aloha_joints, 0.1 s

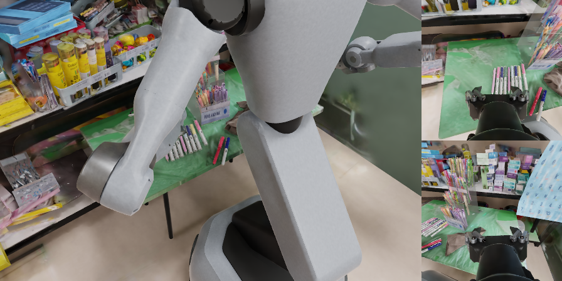R joints -118 51 44 115 30 -5 -12, 313 -328 208, 81 22 -55, 28 -96 4, 90. L joints 90 -46 -7 -115 -54 27 -28, 302 201 101, 53 -18 -83, -14 -98 12, 90. Camera -542 531 968, 61 -37 -70, -52 -86 0
[1.569, -0.797, -0.114, -2.010, -0.947, 0.475, -0.496, 1.00, -2.060, 0.895, 0.772, 2.016, 0.528, -0.080, -0.211, 1.00]

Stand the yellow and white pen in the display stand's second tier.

[1.421, -0.855, 0.101, -1.942, -0.962, 0.450, -0.609, 1.00, -2.060, 0.895, 0.772, 2.016, 0.528, -0.080, -0.211, 1.00]
